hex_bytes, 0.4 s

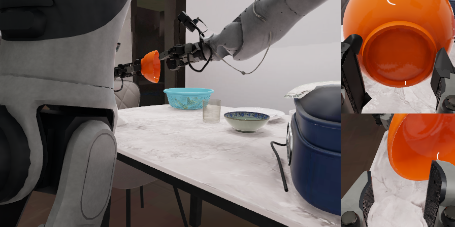R -19 -21 864, -86 18 47, 51 30 81, 42. L -106 5 936, 96 -20 -18, -19 0 -98, 51. Camera 222, 0 18 98, 100 0 0

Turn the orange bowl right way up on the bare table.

8147E186382E88D812A6E7FD7FD8047FF800804BB6
